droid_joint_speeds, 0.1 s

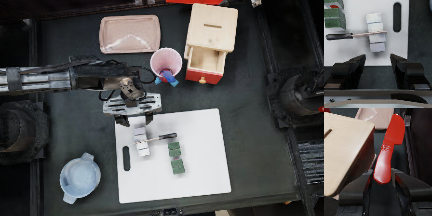R joints -87 22 23 67 72 -133, 357 -254 95, -10 87 -48, 99 11 0, 30. L joints 7 16 11 -22 67 -72, -25 68 89, -34 2 -94, 3 100 1, 49. Camera -111 -7 714, 19 -1 -98, -12 -99 -1

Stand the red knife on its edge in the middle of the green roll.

[0.21, -0.62, 0.13, -0.01, 0.04, 0.54, 1.00, -0.20, -0.03, -0.45, 0.53, 0.48, -0.04, 0.20]
